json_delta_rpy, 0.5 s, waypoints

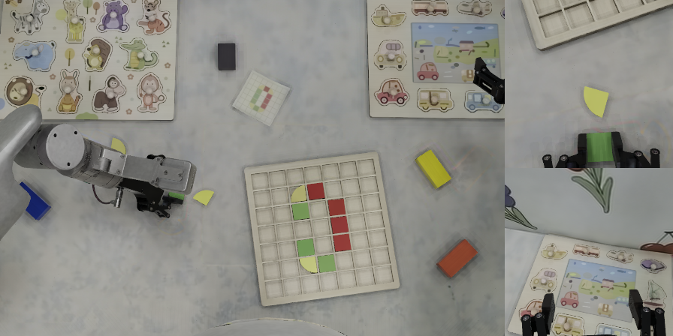R 463 -322 202, 80 23 -55, 27 -96 -1, 71. L 295 149 19, -8 -56 -82, -99 13 0, 23. Camera 146 19 1019, 19 1 -98, 4 -100 0

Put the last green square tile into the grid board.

{"left": {"position": {"x": -8.1, "y": -50.3, "z": 40.0}, "rotation": {"roll": -0.5, "pitch": 0.0, "yaw": 0.2}, "grip": 0.27}}
